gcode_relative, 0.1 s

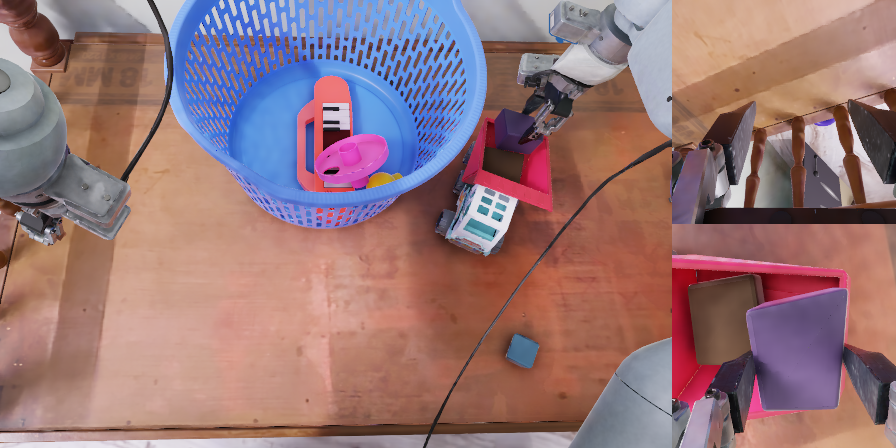R 601 -366 139, -2 16 -99, 97 -22 -6, 56. L 389 306 259, 17 24 -96, -91 41 -6, 59. Camera 144 2 865, 35 -5 -93, -1 -100 5

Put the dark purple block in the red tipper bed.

T1 G91 G1 X0.3 Y0.7 Z-2.3 A0.0 B0.0 C0.0 S14.1
T2 G91 G1 X0.0 Y0.0 Z0.0 A0.0 B0.0 C0.0 S60.3
